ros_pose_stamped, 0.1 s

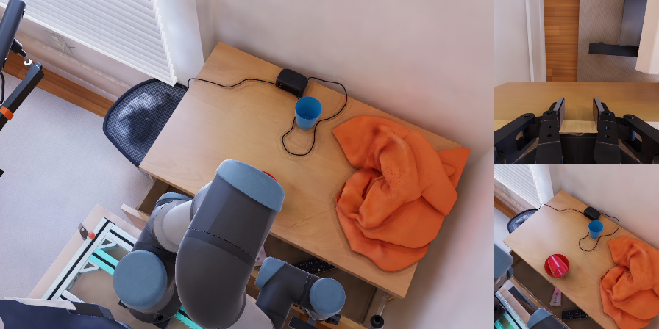R 155 -376 -47, -1 0 -100, -1 100 0, 35. Camera -46 -288 1323, 34 18 -93, 47 -89 0
pose: {position: {x: 0.1548, y: -0.3757, z: -0.0468}, orientation: {x: 0.006, y: -1.000, z: -0.001, w: 0.004}}
gripper: {position: 0.0350}

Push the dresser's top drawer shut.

pose: {position: {x: 0.1707, y: -0.3742, z: -0.0478}, orientation: {x: 0.006, y: -1.000, z: -0.003, w: 0.003}}
gripper: {position: 0.0349}
